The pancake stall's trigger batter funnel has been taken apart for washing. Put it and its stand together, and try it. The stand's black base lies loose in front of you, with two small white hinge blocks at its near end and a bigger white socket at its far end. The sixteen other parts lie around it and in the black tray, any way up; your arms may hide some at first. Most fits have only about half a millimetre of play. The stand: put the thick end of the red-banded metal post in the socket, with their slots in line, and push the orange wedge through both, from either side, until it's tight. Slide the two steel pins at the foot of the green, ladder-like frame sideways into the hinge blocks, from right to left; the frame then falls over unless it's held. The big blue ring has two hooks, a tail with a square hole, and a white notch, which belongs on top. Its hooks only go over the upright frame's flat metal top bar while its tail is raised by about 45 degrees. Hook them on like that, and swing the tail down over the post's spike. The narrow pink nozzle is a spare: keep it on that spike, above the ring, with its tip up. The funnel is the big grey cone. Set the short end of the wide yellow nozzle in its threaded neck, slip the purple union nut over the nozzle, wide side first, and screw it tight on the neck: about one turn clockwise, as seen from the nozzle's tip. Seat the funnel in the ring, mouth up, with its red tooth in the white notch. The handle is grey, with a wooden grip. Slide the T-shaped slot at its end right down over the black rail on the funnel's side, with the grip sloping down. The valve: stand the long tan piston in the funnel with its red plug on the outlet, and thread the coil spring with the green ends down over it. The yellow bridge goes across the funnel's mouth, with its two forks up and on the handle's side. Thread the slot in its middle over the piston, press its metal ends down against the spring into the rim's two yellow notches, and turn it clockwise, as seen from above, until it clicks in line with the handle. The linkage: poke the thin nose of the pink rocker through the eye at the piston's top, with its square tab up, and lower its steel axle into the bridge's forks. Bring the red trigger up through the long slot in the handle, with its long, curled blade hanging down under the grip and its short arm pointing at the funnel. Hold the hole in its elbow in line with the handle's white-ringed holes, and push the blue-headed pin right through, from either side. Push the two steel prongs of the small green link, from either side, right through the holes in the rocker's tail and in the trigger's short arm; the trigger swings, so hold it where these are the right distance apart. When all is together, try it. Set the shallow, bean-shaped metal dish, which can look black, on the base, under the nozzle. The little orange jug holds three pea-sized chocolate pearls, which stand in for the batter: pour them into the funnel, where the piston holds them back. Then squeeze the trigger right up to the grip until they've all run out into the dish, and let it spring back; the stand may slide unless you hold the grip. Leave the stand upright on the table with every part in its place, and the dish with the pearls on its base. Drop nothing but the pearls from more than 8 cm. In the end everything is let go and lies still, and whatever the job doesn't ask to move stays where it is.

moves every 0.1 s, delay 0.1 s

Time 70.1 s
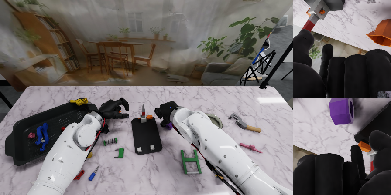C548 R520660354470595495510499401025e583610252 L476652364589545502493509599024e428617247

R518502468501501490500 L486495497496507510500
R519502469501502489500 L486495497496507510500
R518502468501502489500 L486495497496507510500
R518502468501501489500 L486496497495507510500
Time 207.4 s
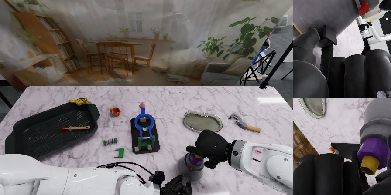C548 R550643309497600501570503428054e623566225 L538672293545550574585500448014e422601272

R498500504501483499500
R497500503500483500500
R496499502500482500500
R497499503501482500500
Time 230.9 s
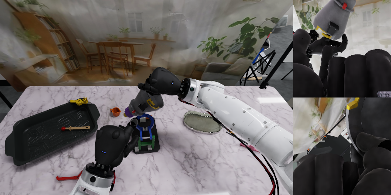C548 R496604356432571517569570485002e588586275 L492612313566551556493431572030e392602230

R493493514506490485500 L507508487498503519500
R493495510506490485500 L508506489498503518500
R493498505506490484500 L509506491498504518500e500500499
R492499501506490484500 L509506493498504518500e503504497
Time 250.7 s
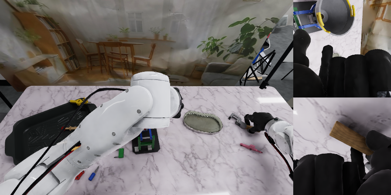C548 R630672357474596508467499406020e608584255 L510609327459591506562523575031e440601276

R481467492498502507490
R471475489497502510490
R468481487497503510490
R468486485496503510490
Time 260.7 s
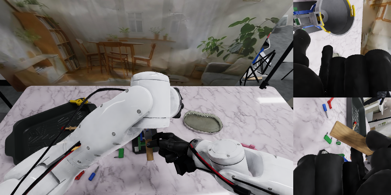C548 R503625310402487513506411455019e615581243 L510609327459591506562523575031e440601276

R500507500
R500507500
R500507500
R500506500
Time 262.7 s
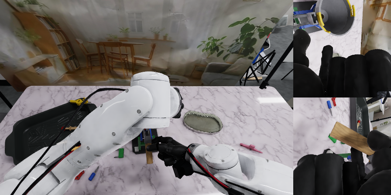C548 R503633310402487513506411455022e614584243 L510609327459591506562523575031e440601276

hold
hold
R500499499500500501512
R500500498500500501512
R501502496500500500507
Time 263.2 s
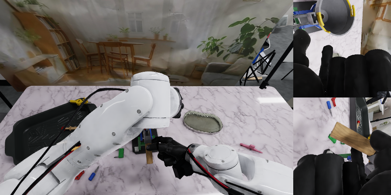C548 R503633309402486513507411455031e614583243 L510609327459591506562523575031e440601276

R501502495
R511500498
R517499500
R519499503
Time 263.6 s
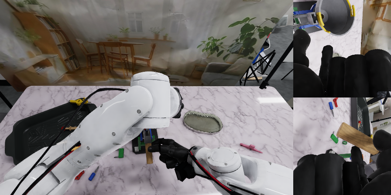C548 R506634308402487512506411455032e615582241 L510609327459591506562523575031e440601276

R511498502
R510498503
R509498502
R510499503
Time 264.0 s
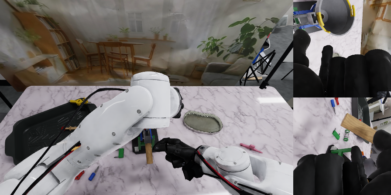C548 R511634309402487512506411455032e617578240 L510609327459591506562523575031e440601276

R509499502
R508499502
R508498502
R508498502
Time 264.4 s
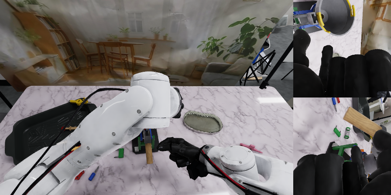C548 R514634309402487512506411455032e618577239 L510609327459591506562523575031e440601276

R506498502
R503499501
R501498501
hold
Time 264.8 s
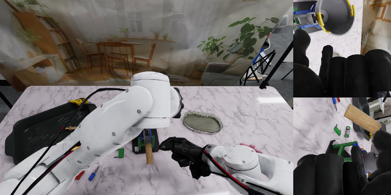C548 R515633310402487513506411455032e619576238 L510609327459591506562523575031e439601276

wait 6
L485500501500500500491
L470500501500500500491
L463500501e458492500
L464503502500498499500e455489500
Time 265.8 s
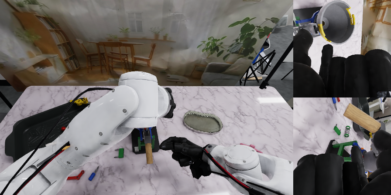C548 R515633310402487513506411455032e619575238 L500610327460591504562524574026e432601274

L464504506501497499500
L468506505500497499500
L469511506500495498500
L470516508501493497500e468495487
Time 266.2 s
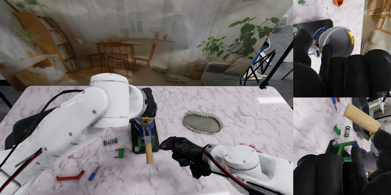C548 R515633310402487513506411455032e619575238 L487613329461592504559522578026e417598271

L469518509500491497500e468493487
L469518510500492498500
L470519510500492497500
L469519510500491497500
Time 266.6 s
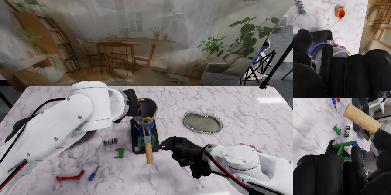C548 R515633310402487513506411455032e619575238 L475620333465594500550519584026e406597265

L469519510500491497500
L469519510500491497500
L468519510500491497500
L468519511500492497500
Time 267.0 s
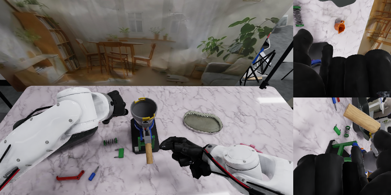C548 R515633310402487513506411455032e619575238 L463627338470595496541516590026e400597259

L468520511499491498500
L468520510499491498500
L469519510500491497500
L468519510500491497500
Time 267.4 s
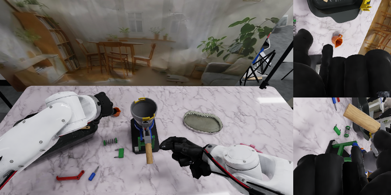C548 R515633310402487513506411455032e619575238 L450635342475596493530515594026e395597253

L468519510500491497500
L468519511500491497500
L467520510500491498500
L467519510500491498500
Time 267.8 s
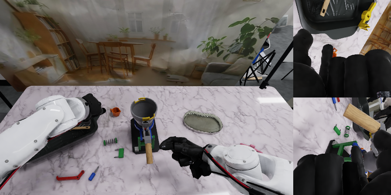C548 R515633310402487513506411455032e619575238 L438642346480598491519513597026e393596250

L468519510500491497500
L468519510500491497500
L468520510499491497500
L468520510499491497500
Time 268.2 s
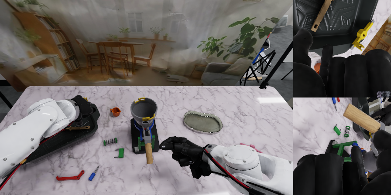C548 R515633310402487513506411455032e619575238 L426649351485598489508513599026e392596248

L468519510500491497500
L472518509500492497500
L482512505500495498500
L485509505500496498500
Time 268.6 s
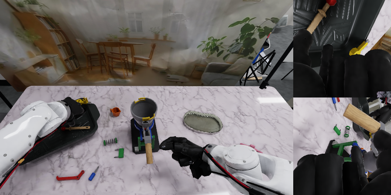C548 R515633310402487513506411455032e619575238 L415656354490599488499512599026e392597248

L486509505500496498500
L485509505500495499500
L489506505500496499500
L491505504
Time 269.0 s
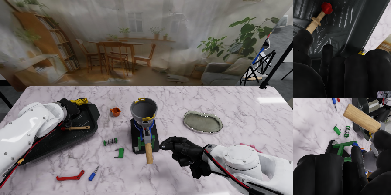C548 R515633310402487513506411455032e619575238 L410659356493599487493513599026e393597248

L492504503500498499500
L494504503
L495503503500498499500
L494503503
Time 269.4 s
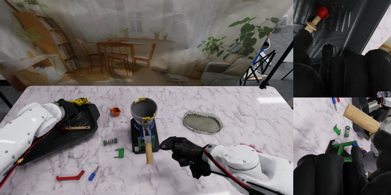C548 R515633310402487513506411455032e619575238 L407661357494599487491513599026e393597249

L494503503501498499500
L497501502
hold
hold
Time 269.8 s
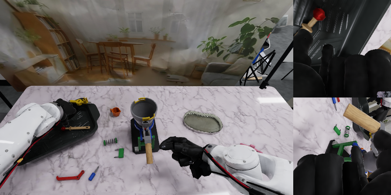C548 R515633310402487513506411455032e619575238 L406661357494599488490512599026e393598249

hold
L498512498504502499500
L495521497507503498500
L493519493503501499500
L493516494502501500500
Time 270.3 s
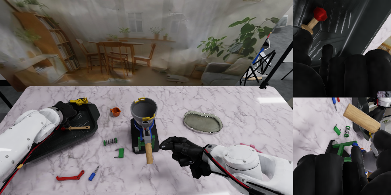C548 R515633310402487513506411455032e619575238 L405667357497600494492506600026e393599246

L494515498504502500500
L494515496
L496513496
L498510498
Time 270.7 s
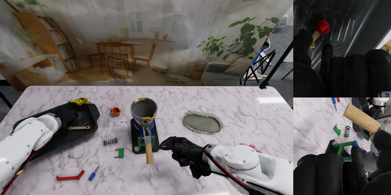C548 R515633310402487513506411455032e619575238 L403671356497600498494502600026e393599245

L497510497
L498507498
L498506498
L498506498
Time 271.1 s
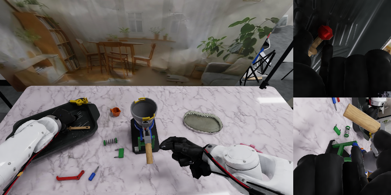C548 R515633310402487513506411455032e619575238 L402674356497600498494502600026e394600245

L500506499500500500489
L503505499500500500489
L505504499500500500483
L504504499499500500487
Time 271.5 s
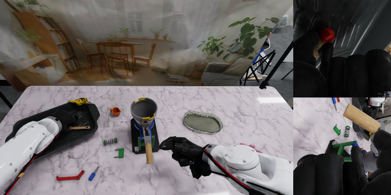C548 R515633310402487513506411455032e619575238 L402675356497600498493502600007e395600245

L503503499
L502503499
L501503498
L501503498
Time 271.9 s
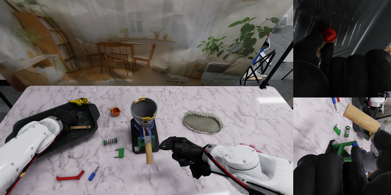C548 R515633310402487513506411455032e619575238 L403675356497600498493502600007e395601245

L500503498
L500503498
L500503498
L500503498
L500503498
R508491509502497495487 L501495498
R516482517504495491487 L501488498
R518478522505496490500 L500484500
R510475524505495488500 L506473500502501499497
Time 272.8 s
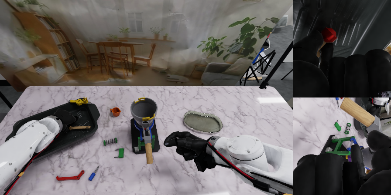C548 R520628314400496507500412452022e619572240 L403672355497600497494503600007e393599244

R505470528506494486500 L512465498502501498497
R492465532508494487500 L525461495504502496497
R483467532507494487500 L535462493505502495497
R475472526506494489500 L535468491505503496497
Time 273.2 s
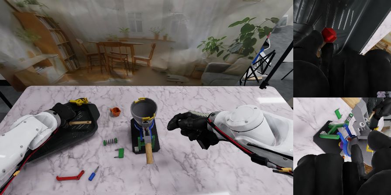C548 R518617325401517498487417445022e616572248 L412659353502600500495500600007e390597241

R474476523505495491500 L531472493504503496497
R475482518504496492500 L525476493503502496497
R473485516504497493500 L526475494504502496497
R470486515503497493500e477490537 L526474493504501496497
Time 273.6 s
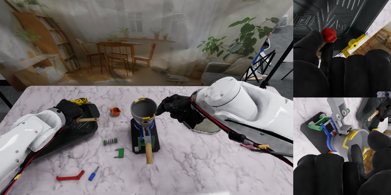C548 R508609333404529494481423439022e608573263 L423649350507600505498495600007e388596237

R470487514502497493500e478482537 L526475493503502496497
R472488515503497492500 L526475494503502497497
R470489514503497493500 L526474494504501497497
R471489514503497493500 L527475494504502496497
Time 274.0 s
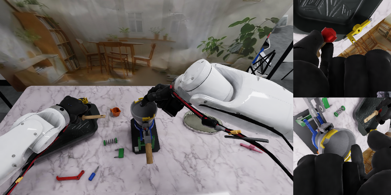C548 R495603338408537491477427436022e600567275 L434639347512599509499491600007e387596236

R485494509502499495500 L527475493504502496497
R497499505 L527475493504502496497
R502503502e501484502 L527475494503502496497
R501502501e501480502 L526475494503502496497
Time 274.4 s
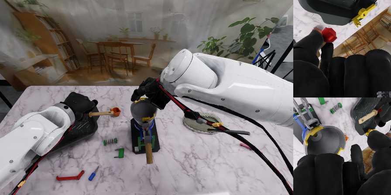C548 R490602339409540490476428435022e595560281 L444631344517598513501487599007e388597236

R503501502 L527473494504502496497
R502501501 L525476494504502496497
L516484497503501498497
Re500482501 L513488497502501499497
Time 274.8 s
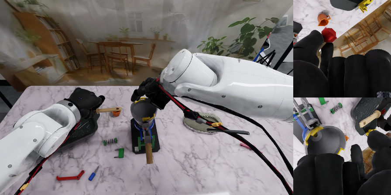C548 R491602340409541490475429434022e595555282 L453622342522596517503482598007e390598237

Re500478501 L513487497502501498497
R503502502 L514486497502501498497
R501502500 L511489498
Re498486501 L509491498501501499497
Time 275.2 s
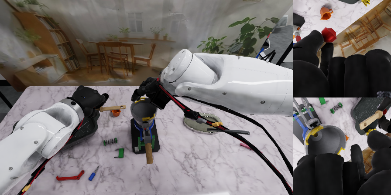C548 R491602340409541491475429434022e595550282 L457618341524595518503481598007e391599238

Re498482501 L507492499502501498497
L506493499
R500502500 L507493498
L507493498
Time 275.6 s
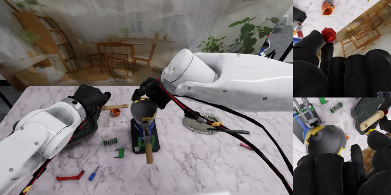C548 R492602340409541491475429434022e594546282 L460616341526595519503480598007e392600239

Re497487501 L506493499
Re497487501 L503495500
R501501501 L502497500
L501498500
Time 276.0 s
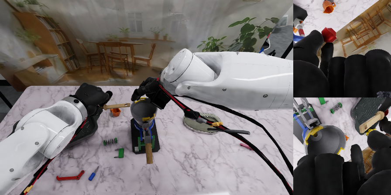C548 R491602340409541491475429434022e594543282 L461615340526595519503480598007e392600239

L501498500
L501498500
L501498500
L501498500
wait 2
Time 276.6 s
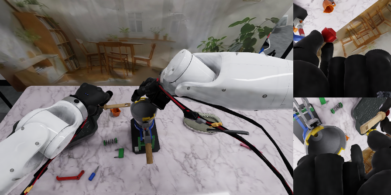C548 R491602340409541491475429434022e593543283 L461615340526595519503479598007e392600239

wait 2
R498503499493502501500
R495506498486503501500
R494506499484504501500
R494505500484505501500e484488508
R494505499484504502500e483484507
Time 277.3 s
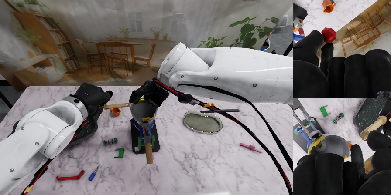C548 R488605338408536487473415454022e589542285 L461615340526595519503479598007e392600240

R496505501485504501500
R496507501485505500500
R495506500487504500500
R496504499491502501500e486487504
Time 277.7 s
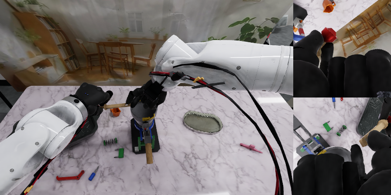C548 R486607337407533484472408474022e583538288 L461615340526595519503479598007e392600240

R497502500497501501500e489481501
R499503500
R498502500500500499492
R496501500499499500492e490488501
